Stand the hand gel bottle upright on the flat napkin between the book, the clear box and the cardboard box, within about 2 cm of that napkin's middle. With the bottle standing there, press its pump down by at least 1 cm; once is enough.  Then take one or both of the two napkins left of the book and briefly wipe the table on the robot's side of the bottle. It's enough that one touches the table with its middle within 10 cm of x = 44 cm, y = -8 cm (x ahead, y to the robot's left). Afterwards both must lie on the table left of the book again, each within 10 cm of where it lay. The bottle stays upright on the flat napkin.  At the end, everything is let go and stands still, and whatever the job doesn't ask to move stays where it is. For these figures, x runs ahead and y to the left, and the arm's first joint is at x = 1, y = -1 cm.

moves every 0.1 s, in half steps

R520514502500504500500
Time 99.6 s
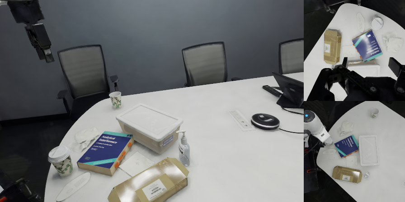C527 R418527385503600499435503576088e361449280

R541528506500506500500
R578552510500512500500
R610572514501516501500
R632584516500518500492
R641592519500518500492
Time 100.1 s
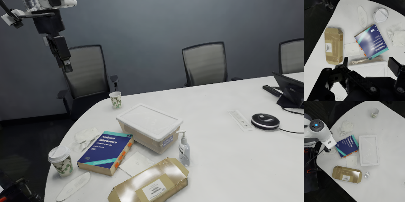C527 R432537386502600500442501582082e367447287

R642590520499518499491
R644586524499516499500
R644582527499516499495
R645580529499516499500
R648582528500516500494
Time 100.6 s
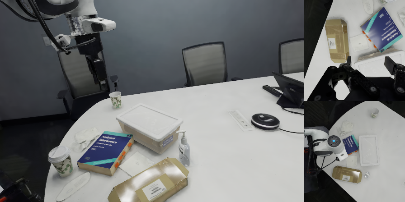C527 R455554389501600501453500588074e381448302

R648582528499518499500
R651584528499518499493
R650584530499518499500
R651586531500518500495
R650586533500518500500
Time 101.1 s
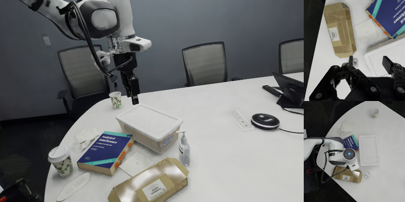C527 R480571391501600500464501593065e399455317

R648586534501520501494
R649586537501520501500
R647586538503520503494
R647586538503520503500
R631582535501518501500
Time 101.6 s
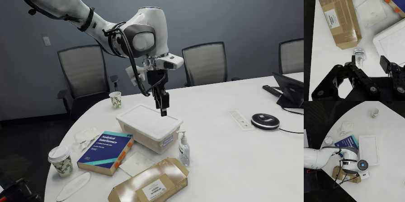C527 R504587394500600500475500597057e417470329

R616576531501514501500
R597572528500510503500
R583568525500506503500
R569558523
R559550519
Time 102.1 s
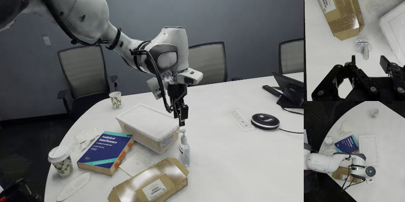C527 R520601397501600500479500598057e428486335

R540530515
R524512512
R514498508
R507492507
R504490504
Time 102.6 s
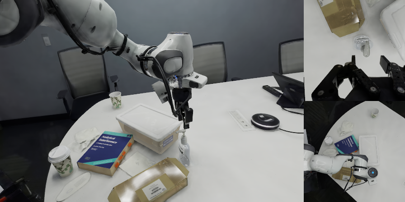C527 R523604398501600500480500598057e431492337

R503492503
R503496500
hold
R503502497
hold
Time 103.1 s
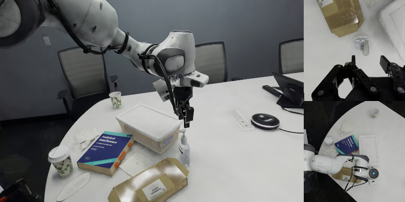C527 R524604399500600500480500598057e431493337

hold
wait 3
R500520503500504500500
R499542504500506500500
R500570506500508500500
R503590508500508497500
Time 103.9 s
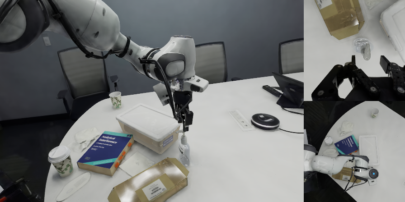C527 R523609398497600500480500598057e432496338

R509592508501506496495
R512590511503506494495
R512572511503506494495
R515556511503506494500
R515542511503504494500
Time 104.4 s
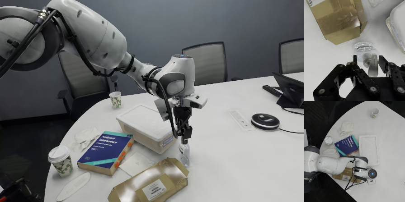C527 R522624398497600499481500598051e435504340

R515536511503504494500
R515524511503504494500
R513516509503504494500
R513508509503506494500
R512504508503506494500
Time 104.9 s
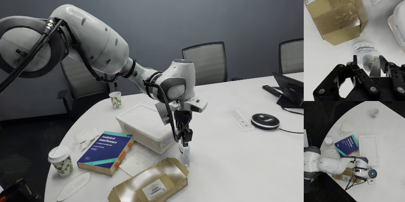C527 R522628399497600499481500598051e436507340

R510502507503506494500
R510502507503504494500
R507504504503504494500
R504504501
hold
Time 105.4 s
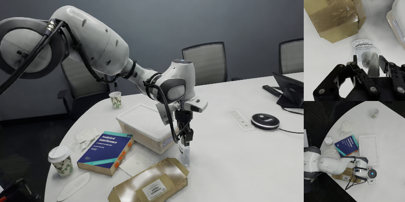C527 R524628400500600501483499599051e436508340

R497500497
R496498496
R496498496
R496498496
R496496496
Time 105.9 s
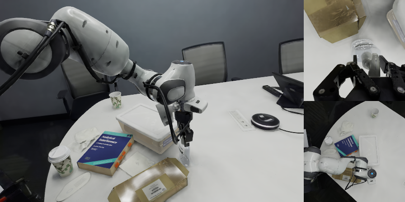C527 R524628400500600501483499599051e436508340

R497496497
R497494497
R497494497
R497494497
R497494497
R499496499
hold
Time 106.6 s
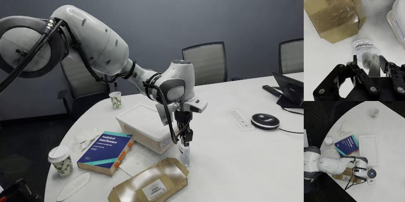C527 R524628399500600501483499599051e436507340

hold
hold
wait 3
R500500500500500500460
R500500500500500500460
R500500500500500500460
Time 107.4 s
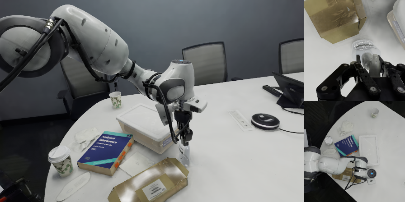C527 R524628399500600500483500599033e435507340

R500500500500500500463
R500500500500500500472
R500500500500500500474
R500500500500500500474
R500500500500500500474
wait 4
R500494500
R500488500
R501462501
R503440503
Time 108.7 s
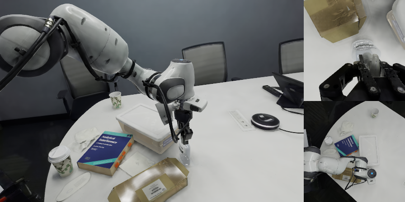C527 R524626400501600501483499599027e435506340

R503400503
R500370503
R491348497
R481340494497500506490
R450354489497500506490
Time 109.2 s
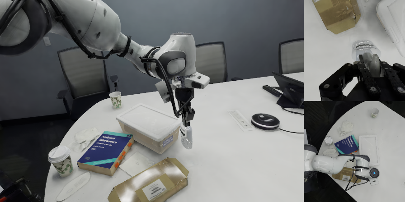C527 R526603402502600502483498598027e431494338

R420372486497500506490
R379414486496500504490
R349446483496500504490
R334474482
R329488481
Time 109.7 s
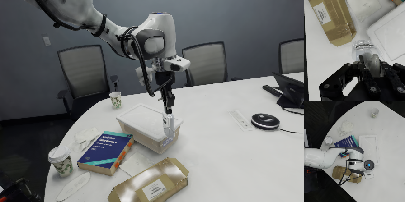C527 R506589402500600501482499598027e420476334

R334492479
R336492479
R345506482
R352520483
R385560489
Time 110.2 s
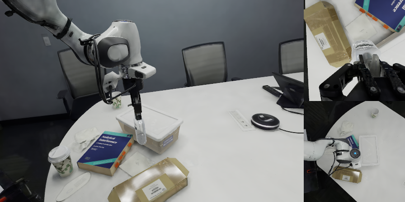C527 R476593400499600500482500598027e407464330

R418592492
R457616496
R487630502
R507620510
R516608518
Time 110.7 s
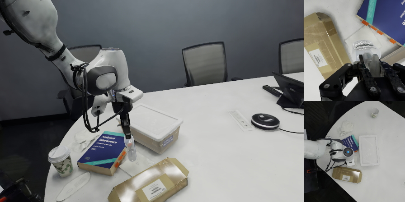C527 R466613396500600500482500598027e408467334

R521588522
R522574526
R525554529
R525542529
R524532527
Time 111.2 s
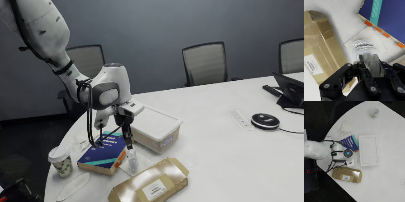C527 R465625396500600499482501598027e412474339

R524528527
R522522526
R522516526
R521512525
R521510525
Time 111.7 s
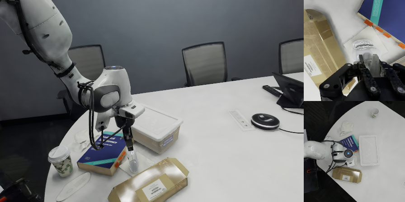C527 R466627396500600499481501598027e413475340

R521510525
R521510525
R516510521
R512508514
R506506508
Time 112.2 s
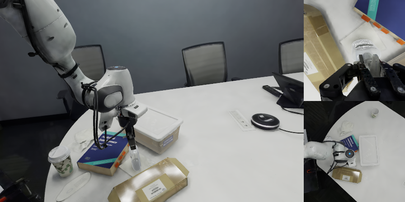C527 R468627399500600501482499598027e415477341

R500502503
R497502500
R496502499
R496502499
R496502499499500501522
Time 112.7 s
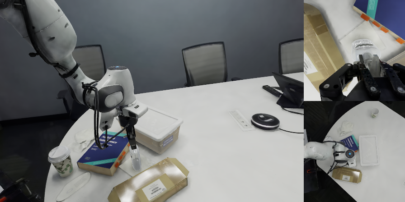C527 R469627399501600501482499598027e415478341

R496502499499502501522
R496502499499502501522
R497500500499500501514
R499496499499500501505
R500494500
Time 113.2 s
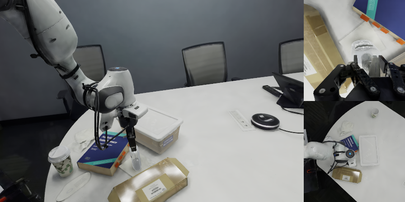C527 R468629399500600501483499599049e415478341

R499494499
R497494497
R498494496
R498496496
R498496496
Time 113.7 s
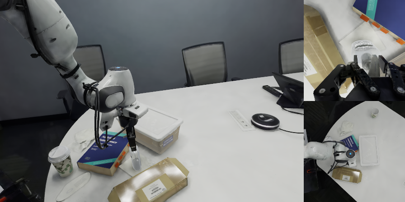C527 R468628399499600500483500599049e415478341

R499494499
R499476499
R499456499
R500430497
R498412496
R497410492501500499491
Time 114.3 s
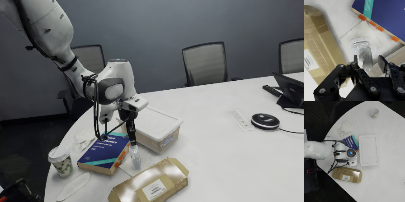C527 R469620401499600500483500599048e413474339

R494414489501500499491
R490430485500500500488
R488444483500500500495
R488466483
R491484483
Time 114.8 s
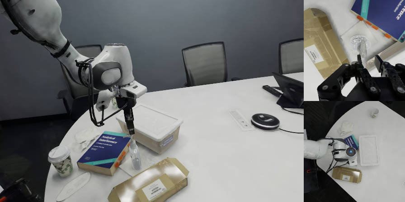C527 R469608401499600501483499599034e409468334

R492496485
R494500486
R495500487
R497498489
R497498492
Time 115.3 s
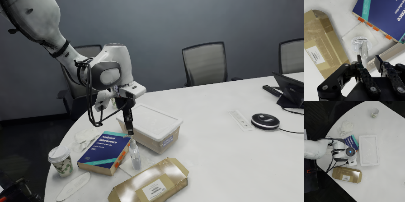C527 R468608400499600500484499599034e408467333

R498496493
R500496497
hold
hold
R503502503
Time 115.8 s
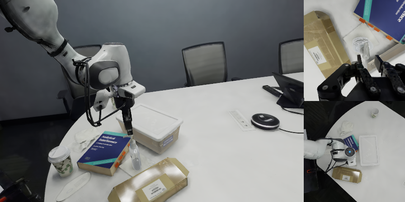C527 R468607399499600500483500599034e408466333

R503504503
R503504503
R503504503
R503502503
hold
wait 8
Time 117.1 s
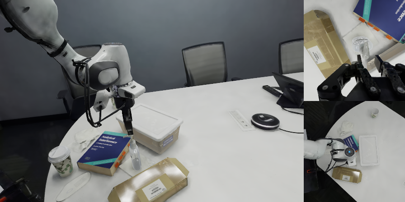C527 R468608399500600501483499599034e408466333

R501504501500500500466
R501504501500500500466
R501504501500500500469
R501502501500500500479
R501502501500500500488
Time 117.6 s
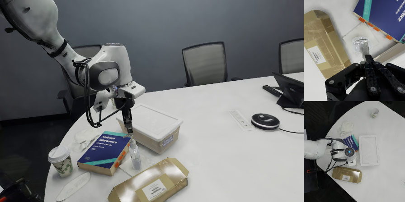C527 R468608399500600501483499599001e408466333

hold
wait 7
R500506500
R501514501
R503520503
R504524501
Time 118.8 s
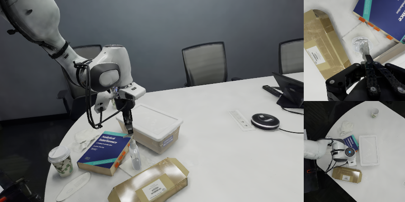C527 R468610399500600501483499599000e408467334

R504526501
R503524500
R500530497
R495542493
R494542492
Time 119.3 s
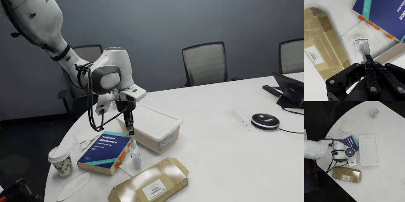C527 R469612400500600501483499599000e409469335

R491550489
R490552488
R490554488
R490550488
R488548486
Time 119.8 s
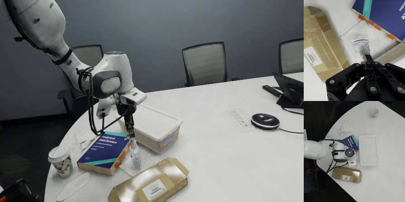C527 R469615400501600502483498599000e410470336

R487552485
R485558484
R484562482
R482562481
R482562481
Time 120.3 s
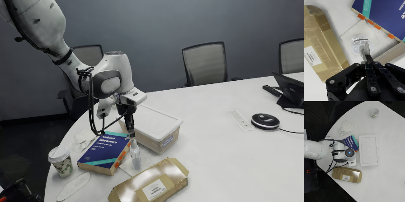C527 R470615400501600503483498599000e410470336

R482562481
R482562481
R482562481
R481562479
R481562479
R481562479
R484538482
R487514485
R488470489
R491426492494498503500
R476404502494496503514
R462396511494494503500
R428430534494492503500
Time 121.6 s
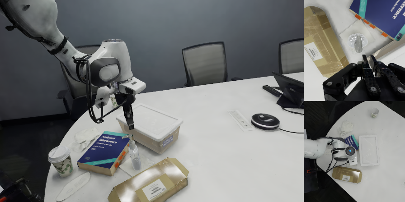C527 R469604403501600503481497598013e407466333

R401462553494490503495
R381492570494492503500
R373508578493492502500
R374516580494492500507
R381522581493492499507
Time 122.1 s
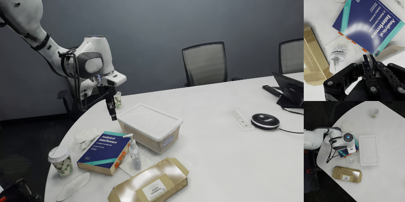C527 R447602419499600503474497597012e400465337

R390524586494492497509
R396526589494494497500
R397526593494494497506
R397526593494492497500
R397528593494492497506
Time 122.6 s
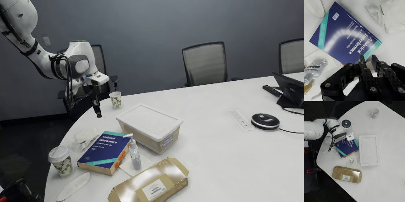C527 R424607437498600503468496595021e394470347

R397528593494492497500
R399534594493494496507
R400538596493494496500
R402546597493494496506
R403552598494492495500
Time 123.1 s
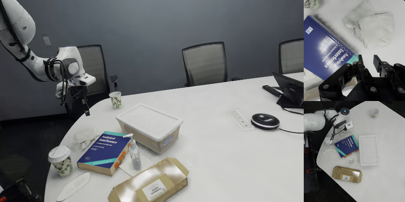C527 R402613455498600503461497592030e388480358

R407560597494492495506
R409566598496494496500
R412570598496494496507
R416572599496494496500
R432572585496496496500
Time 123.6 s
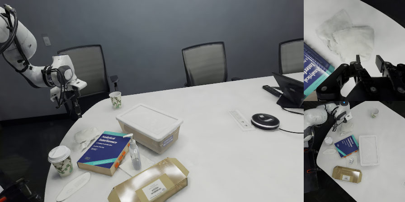C527 R383625472497600502455497589039e381497369

R448572574497498494500
R474566552497502494500
R491560536497504494500
R505538521497504494500
R510518512497504494500
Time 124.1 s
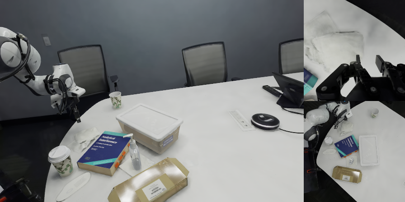C527 R376637479497600502453497588039e377513374

R513502507494504495500
R511492502494504495500
R510490501496504496500
R510492498497504494500
R506496497497504497500
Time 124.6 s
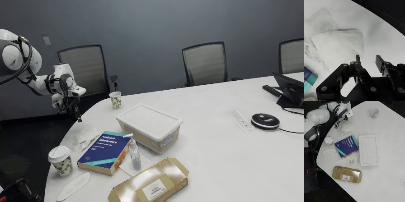C527 R377637480499600501454498589039e377515374

R503498497
hold
hold
hold
hold
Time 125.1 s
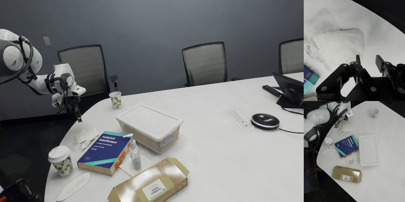C527 R378636480499600500455499589039e378515374

hold
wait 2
R499522499
R500544500
R500566500
R500576503
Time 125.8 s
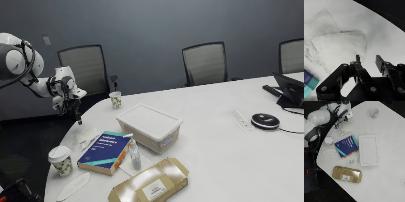C527 R377642478499600499455501589039e378519375

R502562507
R502548513
R501536517506498497500
R502532518507498498500
R501532517507498498500
